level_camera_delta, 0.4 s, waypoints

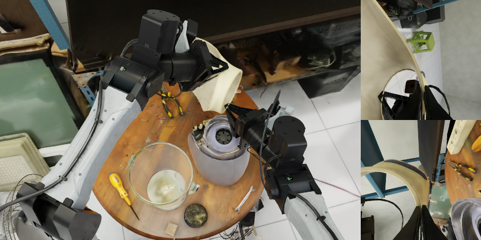R 107 630 335, -52 25 82, 5 96 -26, 4. L 77 521 380, 83 46 33, 49 -87 -1, 6. Camera 875, -2 90 44, 100 2 0

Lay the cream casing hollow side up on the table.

R500502500499500500531 L500500499499500499494
